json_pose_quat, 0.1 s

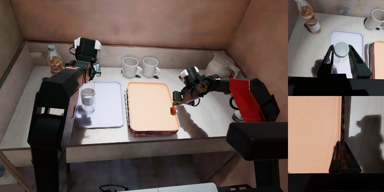R 438 -117 90, 37 26 -89, -1 -96 -28, 2. L 478 284 240, 79 14 -59, 16 -99 -2, 30. Camera -123 189 719, 68 -18 -71, -11 -98 14
{"right": {"position": [0.438, -0.117, 0.090], "rotation": [0.140, -0.972, 0.031, -0.187], "gripper": 0.002}, "left": {"position": [0.478, 0.284, 0.240], "rotation": [0.047, -0.890, -0.067, -0.448], "gripper": 0.030}}

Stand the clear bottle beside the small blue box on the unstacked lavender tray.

{"right": {"rotation": [0.140, -0.972, 0.032, -0.186], "gripper": 0.000}, "left": {"position": [0.500, 0.255, 0.241], "rotation": [0.015, -0.893, -0.015, -0.450], "gripper": 0.019}}
